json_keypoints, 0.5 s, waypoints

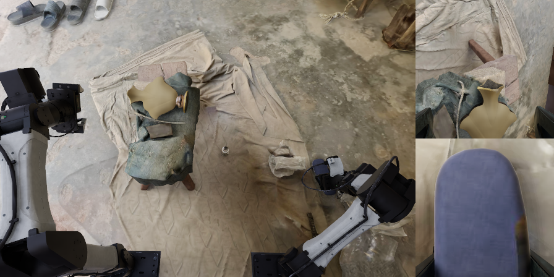R 341 -512 10, 48 11 -87, 22 -97 0, 62. L 416 360 456, 65 1 -76, 76 -6 65, 82. Camera 56 -10 1031, 41 1 -91, 1 -100 0
{"right": {"points": [284.1, -525.1, 114.8, 332.2, -471.8, 10.2, 350.5, -551.8, 10.1]}, "left": {"points": [337.8, 358.1, 546.8, 454.7, 356.6, 489.1, 377.8, 362.4, 422.8]}}

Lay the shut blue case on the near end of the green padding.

{"right": {"points": [276.5, -513.9, 187.7, 324.1, -470.9, 82.5, 336.5, -524.7, 80.7]}, "left": {"points": [337.8, 358.2, 547.0, 455.0, 356.9, 489.6, 377.8, 362.7, 422.9]}}
